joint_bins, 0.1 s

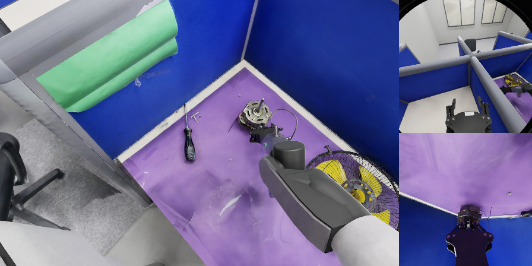R joints 92 20 -126 -82 -76 -16 14, 548 14 62, 51 41 -76, -71 70 -10, 5. L joints -14 109 -13 -86 -84 57 -37, 470 444 530, 77 -27 -58, -34 -94 -3, 70. Camera 189 -52 748, 31 26 -92, 66 -76 1

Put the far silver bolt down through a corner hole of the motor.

128 128 128 128 128 128 128 66 128 128 128 128 128 128 128 255
